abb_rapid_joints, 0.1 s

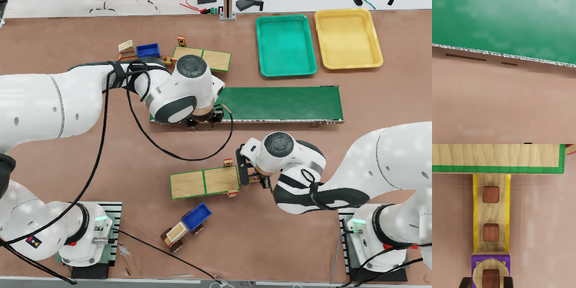R joints 75 8 -9 -149 2 158 -34, 173 -120 69, -1 3 -100, 99 14 -1, 25. L joints -35 9 -19 -125 3 134 -64, 325 83 178, 0 0 -100, 16 -99 0, 53. Camera -22 4 1024, 31 4 -95, 1 -100 -4
T_ROB_R: MoveAbsJ [74.9,7.8,-8.7,-149.3,2.2,157.6,-33.6], vmax, fine, tool0;
T_ROB_R: g_MoveTo 25.0;
T_ROB_L: MoveAbsJ [-34.7,8.5,-18.9,-125.3,2.6,133.8,-64.5], vmax, fine, tool0;
T_ROB_L: g_MoveTo 52.9;

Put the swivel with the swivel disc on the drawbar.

T_ROB_R: MoveAbsJ [74.9,7.6,-8.5,-150.0,2.3,159.2,-34.1], vmax, fine, tool0;
T_ROB_R: g_MoveTo 0.0;
T_ROB_L: g_MoveTo 53.3;
